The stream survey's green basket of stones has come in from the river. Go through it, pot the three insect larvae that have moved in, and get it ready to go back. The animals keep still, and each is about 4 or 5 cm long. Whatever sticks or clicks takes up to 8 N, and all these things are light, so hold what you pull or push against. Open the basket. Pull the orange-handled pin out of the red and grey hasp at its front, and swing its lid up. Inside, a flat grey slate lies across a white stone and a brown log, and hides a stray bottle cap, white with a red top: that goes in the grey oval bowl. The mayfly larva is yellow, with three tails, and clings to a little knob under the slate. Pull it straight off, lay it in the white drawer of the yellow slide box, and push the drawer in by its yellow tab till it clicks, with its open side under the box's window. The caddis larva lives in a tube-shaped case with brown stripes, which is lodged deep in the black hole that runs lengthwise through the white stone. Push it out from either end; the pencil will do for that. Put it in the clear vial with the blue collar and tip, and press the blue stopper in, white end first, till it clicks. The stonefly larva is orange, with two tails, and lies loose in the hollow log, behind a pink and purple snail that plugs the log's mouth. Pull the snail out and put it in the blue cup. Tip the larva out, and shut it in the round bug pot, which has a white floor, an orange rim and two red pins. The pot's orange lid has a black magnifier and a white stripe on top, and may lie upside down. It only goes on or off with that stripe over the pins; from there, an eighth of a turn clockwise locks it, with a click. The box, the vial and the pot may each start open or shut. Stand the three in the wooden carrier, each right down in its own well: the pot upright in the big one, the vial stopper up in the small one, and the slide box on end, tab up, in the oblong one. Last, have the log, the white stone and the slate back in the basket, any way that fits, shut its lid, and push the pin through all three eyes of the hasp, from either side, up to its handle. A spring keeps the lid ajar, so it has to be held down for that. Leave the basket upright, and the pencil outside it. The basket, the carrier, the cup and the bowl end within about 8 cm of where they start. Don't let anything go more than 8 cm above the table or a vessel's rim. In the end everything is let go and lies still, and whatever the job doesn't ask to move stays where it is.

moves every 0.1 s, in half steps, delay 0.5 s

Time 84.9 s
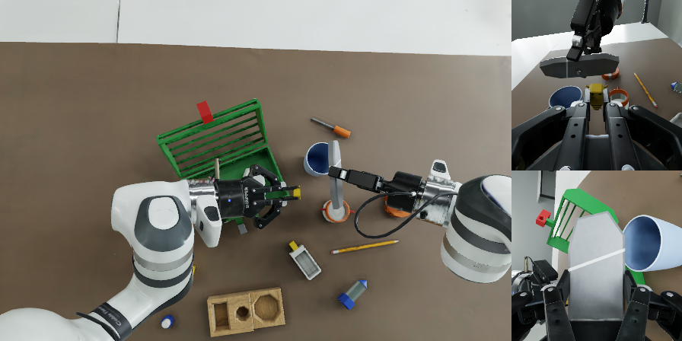C580 R548678279417545534549587504061e599581158 L527675265594533511506516402017e410590179

R564554560498506466490 L505512474521498532490
R567554562497504464490 L506512471519498533490
R560550557497504467490 L505510474516498530490
R561552559497504467490 L506508471517498532490
R565556562497504464490 L506508471518498534490
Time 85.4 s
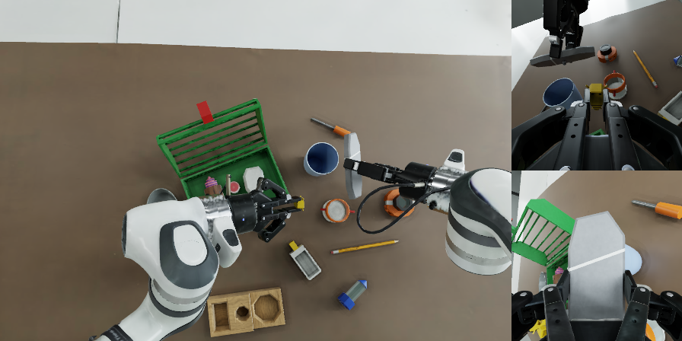C580 R560685285430561536568573506061e599582161 L528679260586549516501531405017e413588173

R558552558497504467490 L503506475516498530490
R559554560498504466490 L505506469517498532490
R560558562497502464490 L504508467519500535490
R543548553497502472490 L500504477515496529490
R543548553497502472490 L502502476515498526490
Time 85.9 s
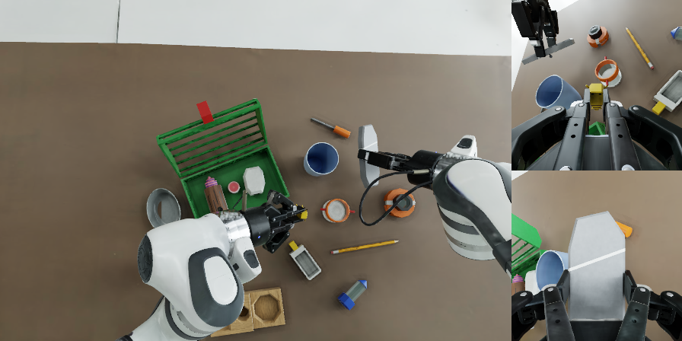C580 R573692292446575537583556506061e599584166 L530683255575563521490542410017e416587170

R527536545498502480490 L499496482514496520490
R537540546497502476490 L503498477515500526490
R546544549499502470490 L506500471517502532490
R557550557497502464490 L510504462516506539490
R549566555498502469490 L514504457514508543490
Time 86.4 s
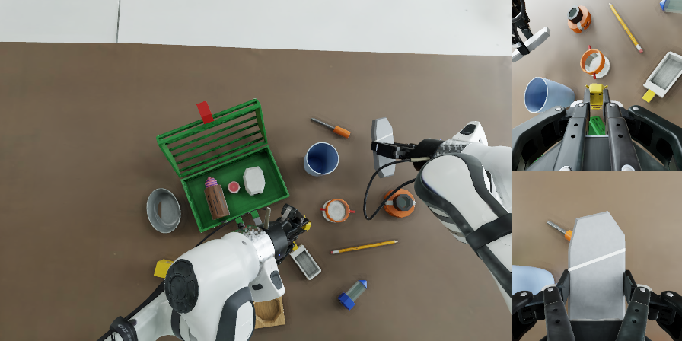C580 R585700298463586536592538506061e599587173 L532687249560576524475546415017e419587167

R538580552498502473490 L519500458514508543490
R523580542499502482490 L527496463511510542490
R512574535500504488490 L529498466511510542490
R503550528500504493490 L533504469510512543490
R498528524501502495490 L539512472508514542490
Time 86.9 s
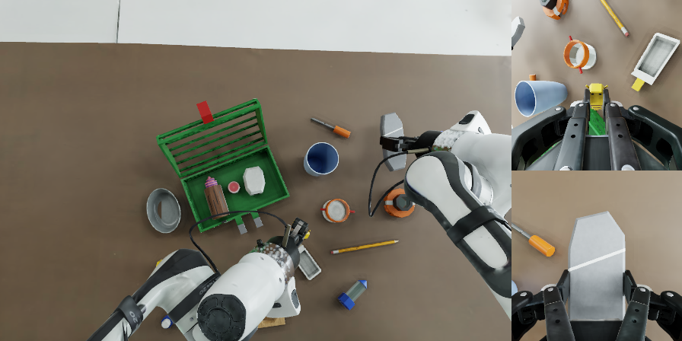C580 R594705303478591535597522506061e599590179 L531691244542586530460547421017e422587164

R494514522 L545518473506514541490
R493506520 L548522476505514539490
R494508517 L549522477504514537490
R496510516 L549520477502514534490
R495510515 L548518478501514532490
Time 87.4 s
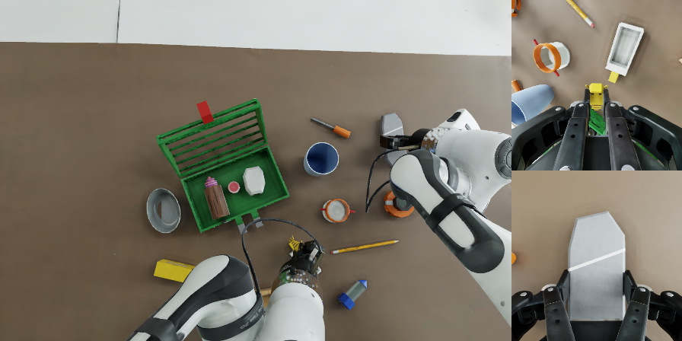C580 R598716306485593533599514506061e597595186 L531693234516593533439536429017e425587161

R495510515 L546518480499514533490
R495510515 L545526478499514533490
R495510515 L547534477501514532490
R495510515 L546530484502510522490
R498510515 L543534490500508512490
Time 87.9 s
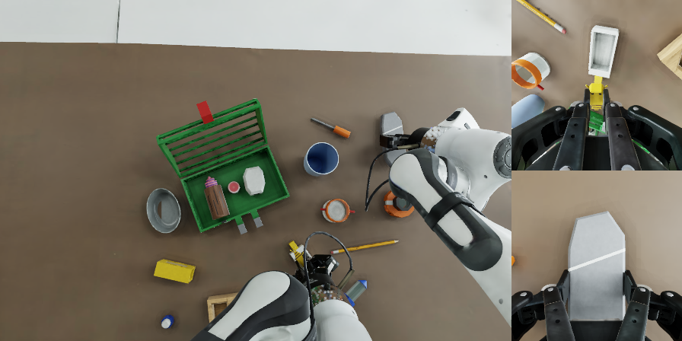C580 R598716307485593534599514506061e597596187 L532696228494594533426518435017e434591162

R498510513 L538532498500506504490
R502508511 L530528503
R504506507 L527522502
R505502504 L529520501
R504502502 L529520501
